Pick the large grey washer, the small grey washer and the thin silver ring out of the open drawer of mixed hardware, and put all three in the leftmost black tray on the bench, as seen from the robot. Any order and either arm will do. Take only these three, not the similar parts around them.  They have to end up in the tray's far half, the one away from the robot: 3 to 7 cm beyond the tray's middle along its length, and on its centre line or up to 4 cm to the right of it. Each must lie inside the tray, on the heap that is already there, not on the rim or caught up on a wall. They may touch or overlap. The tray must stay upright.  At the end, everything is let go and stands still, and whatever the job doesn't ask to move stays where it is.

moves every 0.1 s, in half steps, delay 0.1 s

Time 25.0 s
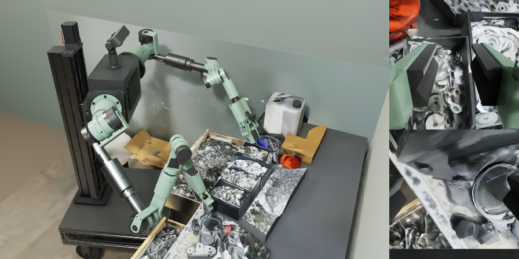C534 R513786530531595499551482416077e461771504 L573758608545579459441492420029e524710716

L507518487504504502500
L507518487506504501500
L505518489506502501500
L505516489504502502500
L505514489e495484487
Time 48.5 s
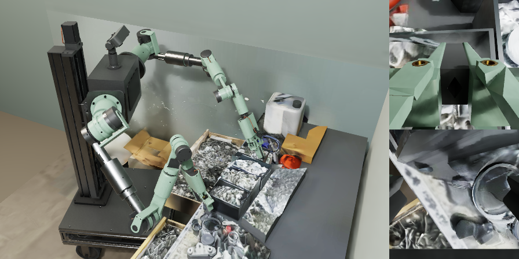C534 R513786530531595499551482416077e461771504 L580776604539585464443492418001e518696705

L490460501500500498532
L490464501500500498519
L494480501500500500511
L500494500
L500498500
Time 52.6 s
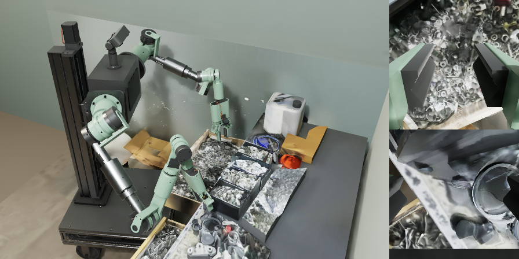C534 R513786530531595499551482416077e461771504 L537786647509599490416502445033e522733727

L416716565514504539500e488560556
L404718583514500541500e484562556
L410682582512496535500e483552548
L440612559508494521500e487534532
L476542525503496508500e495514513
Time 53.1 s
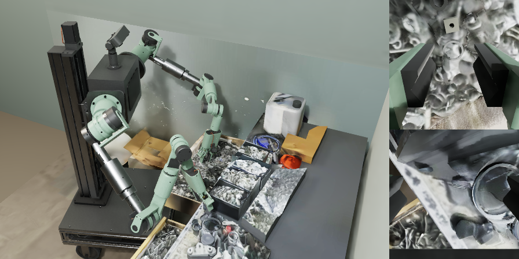C534 R513786530531595499551482416077e461771504 L514838666476597502419481445033e519746739

L496506504
L500500500
hold
hold
L500502498502502500482
L498502498502502500482
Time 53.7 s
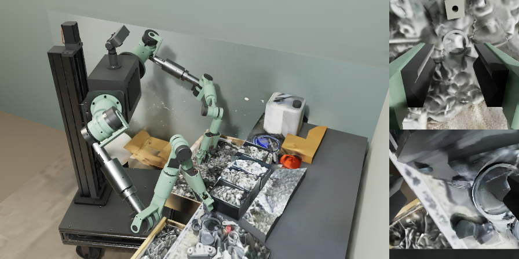C534 R513786530531595499551482416077e461771504 L514839667475597501419480444031e519747740

L498502496500500500488
L500504498
L500506500
hold
hold
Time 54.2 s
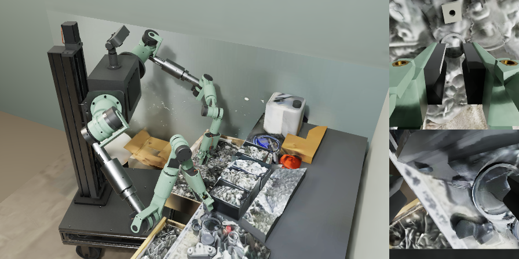C534 R513786530531595499551482416077e461771504 L513839666475597501419480444014e518747740

L500504500
hold
L498504500
L498504500
hold
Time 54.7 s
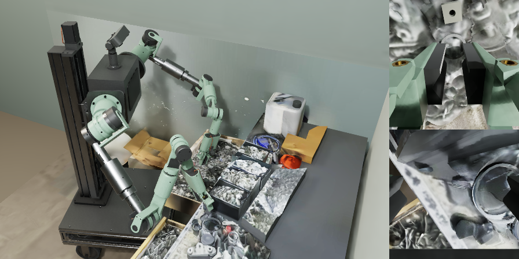C534 R513786530531595499551482416077e461771504 L513840666475597501419480444014e518748739

L500504500
L500506500
hold
L500504500
L498504500
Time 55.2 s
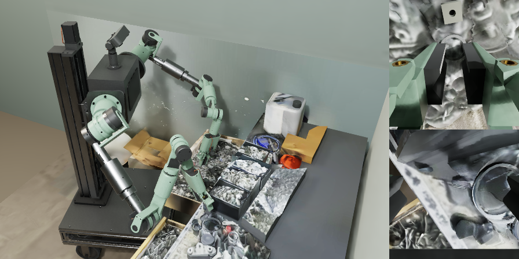C534 R513786530531595499551482416077e461771504 L513841666475597501419480444014e518748739

hold
L500504500
L500506500
hold
hold
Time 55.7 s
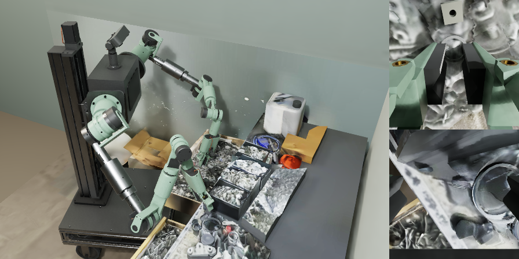C534 R513786530531595499551482416077e461771504 L513842666475597501419480444014e518749739

L498504500
L498506498
L500500500
L500500500
L500500500
L500498500
L500498502
hold
hold
L500502500
hold
hold
hold
hold
L498502500
L498504500
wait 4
L500502500500500500495
L500502500500500500495
L500500500500500500495
L498500500500500500495
L498502500500500500495
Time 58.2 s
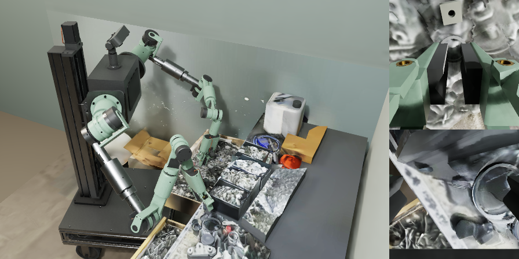C534 R513786530531595499551482416077e461771504 L513842666476597501419480445010e518749739

L500502500500500500495
L500502500500500500495
L500502500500500500495
L498502500500500500495
L498502500500500500495
L500500500500500500507
hold
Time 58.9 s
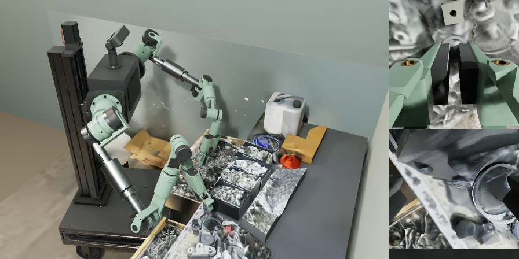C534 R513786530531595499551482416077e461771504 L513842666476597501419481445007e518749739

hold
hold
L500480500
L500456500
L502458498498498498500
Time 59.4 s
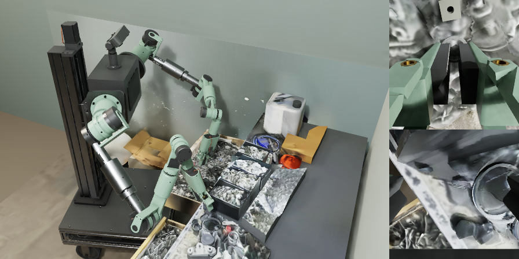C534 R513786530531595499551482416077e461771504 L512838666476597502419481445007e518748740

L504468498
L504470498498498496500
L504470498495496494500
L504472498496496496500
L504472498496496496500
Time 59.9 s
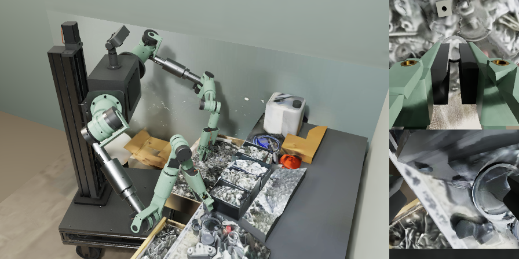C534 R513786530531595499551482416077e461771504 L513831665478598498420481443007e521745743

L504472498495496494500
L504472498497498494500
L504472498497498494500
L506470495495496494500
L506470497495496494500
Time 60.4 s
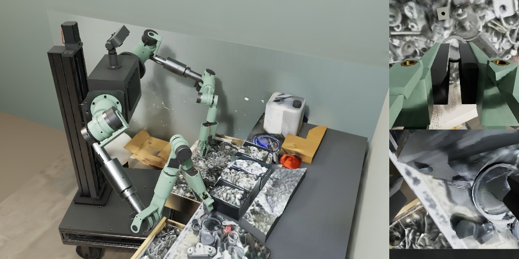C534 R513786530531595499551482416077e461771504 L514823665483598494421483441007e522742746

L506468497495496494500
L506468495493496495500
L506468495493496495500
L506466495495496494500
L506466495495496494500
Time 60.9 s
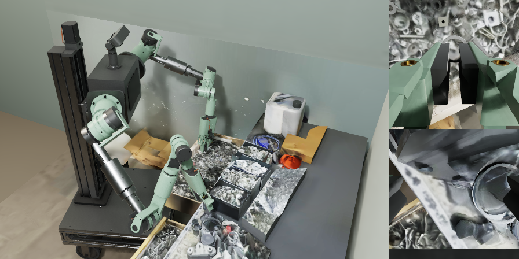C534 R513786530531595499551482416077e461771504 L515814663488599488423484438007e524739750

L508466495495496494500
L508468495495496494500
L507468493495496494500
L509468493495496494500
L511470493495496494500
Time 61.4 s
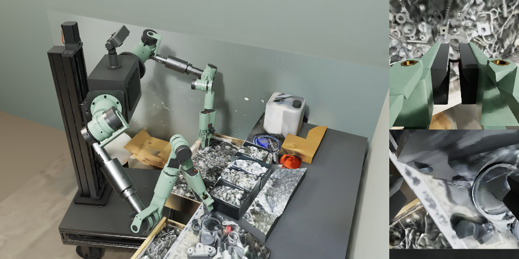C534 R513786530531595499551482416077e461771504 L516806662494598484425485436007e525736751

L511472493495496494500
L511472491495496494500
L511472491495496494500
L511474491495496494500
L511476491496498496500
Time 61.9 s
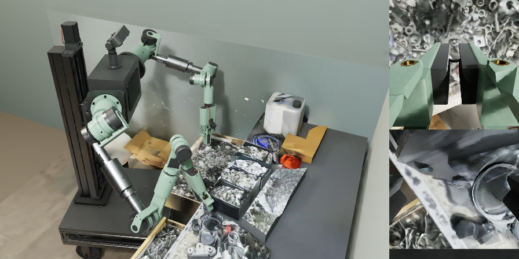C534 R513786530531595499551482416077e461771504 L520797659500598479427486433007e527733751

L511476491496498496500
L511476491495496494500
L513478491497496494500
L513478491498496496500
L513478491496496496500
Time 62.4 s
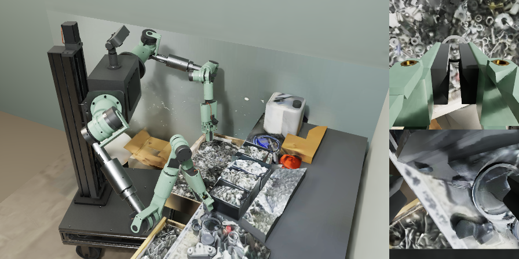C534 R513786530531595499551482416077e461771504 L522792657504597476428486432007e528730751

L513478491496498496500
L513480491496498496500
L513480491495496494500
L513482491497496494500
L513482491498498496500
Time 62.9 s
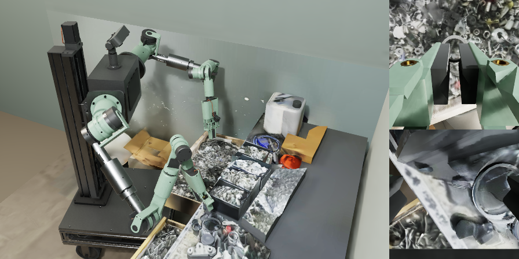C534 R513786530531595499551482416077e461771504 L526786654509596472430487430007e528728751

L515480488496498496500
L515482488496496496500
L513482489496496496500
L513482489498498496500
L515484490498496496500
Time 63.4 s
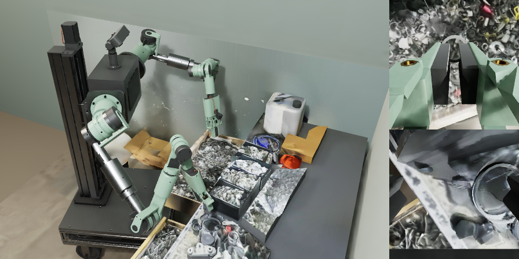C534 R513786530531595499551482416077e461771504 L530781651513594470431487429007e529726750

L515484488495496494500
L515484488495498494500
L515484488498498496500
L515484488498496496500
L515484488496496496500
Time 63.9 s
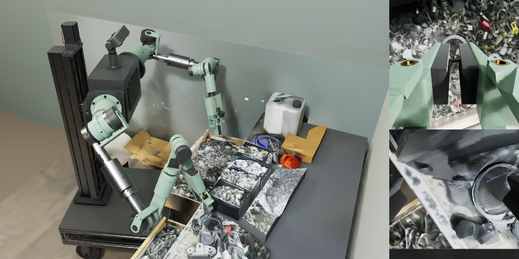C534 R513786530531595499551482416077e461771504 L534777649518593467433487427007e529724749

L509492493
hold
hold
hold
L506490495498500498500
L513484491496498496500
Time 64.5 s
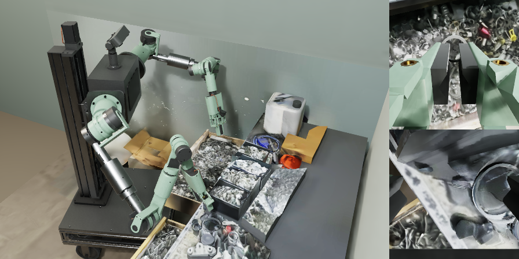C534 R513786530531595499551482416077e461771504 L535776647519592466433487427007e529723748

L517484486495496494500
L517486486498496496500
L515488486498498496500
L515488486496498496500
L517490486496496496500
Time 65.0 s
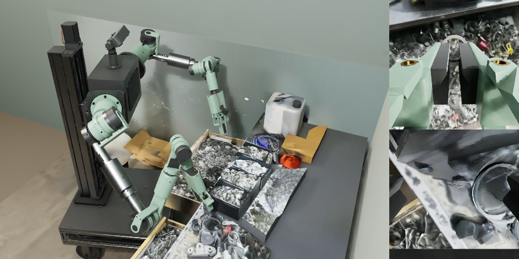C534 R513786530531595499551482416077e461771504 L540771644524590463435486425007e530722747

L517490486498496496500
L516490484498498496500
L516490484496498496500
L516492484496496496500
L516492484497496494500
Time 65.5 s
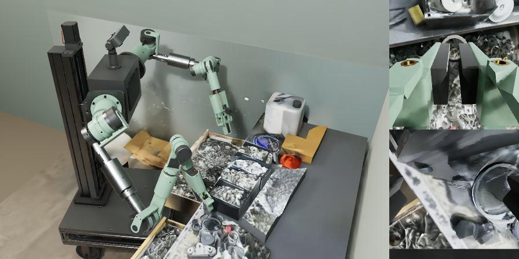C534 R513786530531595499551482416077e461771504 L544769640528587460437486424007e530721745

L516492484497498494500
L516492484496498496500
L516494484496496496500
L518496484496496496500
L518496482498498496500
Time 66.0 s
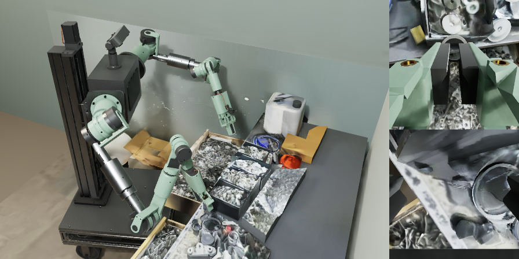C534 R513786530531595499551482416077e461771504 L549767635533585458439486422007e529721743

L516496482498498496500
L516496482496496496500
L518498484496496496500
L516498484498498496500
L516498482498498496500
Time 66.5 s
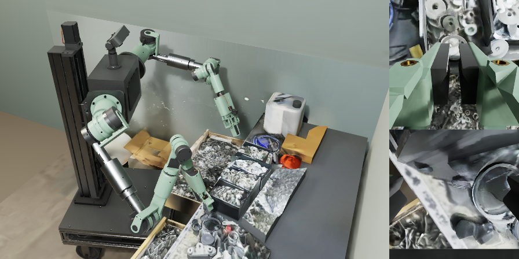C534 R513786530531595499551482416077e461771504 L554765631537582457440485421007e529721740

L516498482496496496500
L516498484496496496500
L516500484498498496500
L516500482496498496500
L516500482496498496500
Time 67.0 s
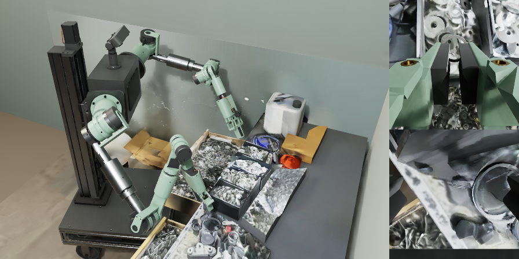C534 R513786530531595499551482416077e461771504 L558765626542579455442485420007e528722738

L516502484498496496500
L514502484498496496500
L514502484496498496500
L514504484496498496500
L514504484498496496500
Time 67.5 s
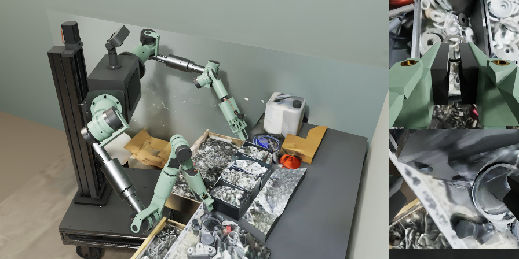C534 R513786530531595499551482416077e461771504 L563765622546576453444484419007e527723735

L514502482
L516502482498498498500
L516502482
L516504482
L516504482500500498500
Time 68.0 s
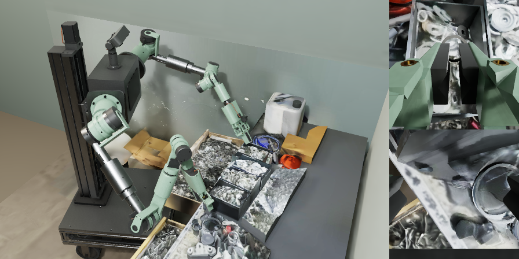C534 R513786530531595499551482416077e461771504 L567766617548574453446483418007e526724732

L514504482
L509502489
L507502491
L511502489
L507502491
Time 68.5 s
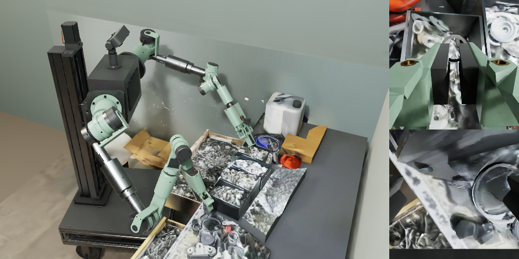C534 R513786530531595499551482416077e461771504 L571767613549574453445484418007e526723728

L507502491
L509502489
L509502489
L507502491
L507502491
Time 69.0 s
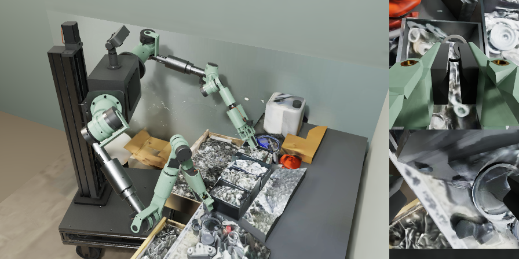C534 R513786530531595499551482416077e461771504 L573768611549574453445484418007e525722726

L507500493
L505500493
L503502494
L503502494
L504502496
